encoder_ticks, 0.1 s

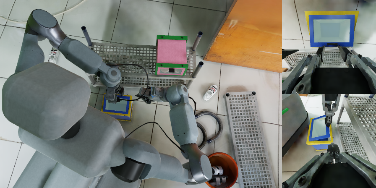R joints -44 46 -13 97 -1 -1 -69, 324 -51 242, -14 68 -72, 94 32 12, 0. L joints -15 -60 86 -114 16 22 65, 278 51 234, 0 0 -100, -35 94 0, 45. Camera 1 -248 1521, 26 13 -96, 46 -89 0
1548,2571,1902,3152,2040,2035,1268,0,1875,1362,3029,745,2234,2296,2791,45

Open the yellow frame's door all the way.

1578,2623,1869,3088,2047,2017,1218,0,1876,1362,3030,745,2234,2296,2791,46
